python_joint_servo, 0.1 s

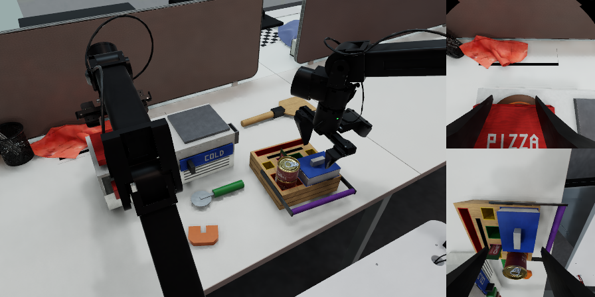R joints 30 106 90 -72 2 126, 304 -118 118, 4 1 -100, -100 6 -4, 87. L joints -2 134 139 -56 -3 -2, 601 287 162, 58 1 -81, 0 -100 0, 69. Camera -113 349 631, 68 -35 -65, -45 -89 0
right.servo_j([0.532, 1.843, 1.575, -1.250, 0.038, 2.201])
right.gripper.move(0.087)
left.servo_j([-0.029, 2.335, 2.429, -0.969, -0.045, -0.030])
left.gripper.move(0.069)

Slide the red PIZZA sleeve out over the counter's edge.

right.servo_j([0.654, 1.745, 1.592, -1.163, 0.158, 2.256])
right.gripper.move(0.088)
left.servo_j([-0.029, 2.333, 2.363, -0.907, -0.045, -0.030])
left.gripper.move(0.070)
